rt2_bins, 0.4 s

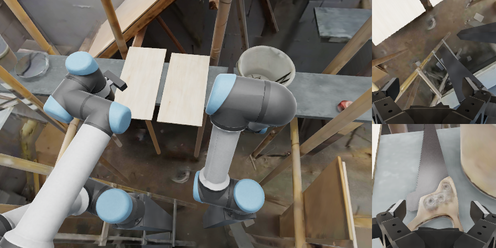R 565 -291 66, 61 -22 -77, -33 -94 0, 85. L 332 243 319, 2 0 -100, -69 -73 -1, 85. Camera -110 -27 1049, 45 -1 -89, -7 -100 -2

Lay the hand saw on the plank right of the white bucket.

0 145 123 103 128 128 130 0 128 128 128 128 128 128 0
